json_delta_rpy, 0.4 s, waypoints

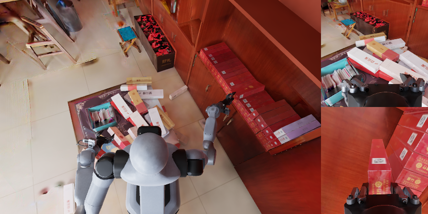R 614 -701 142, 62 -77 -13, -37 -14 -92, 45. L 298 322 130, 78 -24 -58, -28 -96 2, 90. Camera -168 -24 1360, 48 -3 -88, -2 -100 2

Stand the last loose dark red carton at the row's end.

{"right": {"position": {"x": -43.6, "y": -40.6, "z": 9.9}, "rotation": {"roll": -9.0, "pitch": 23.1, "yaw": -1.8}, "grip": 0.36}}
